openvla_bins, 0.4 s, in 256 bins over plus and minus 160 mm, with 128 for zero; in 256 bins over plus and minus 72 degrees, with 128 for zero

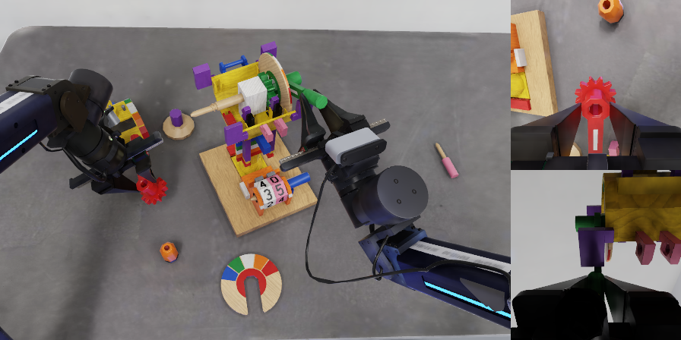R 79 -102 550, -41 -88 24, -90 36 -24, 18. L -201 24 689, 34 46 82, -88 46 10, 30. Camera 700, 2 -51 -86

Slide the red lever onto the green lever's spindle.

128 128 128 128 128 128 0 135 115 123 150 143 135 0
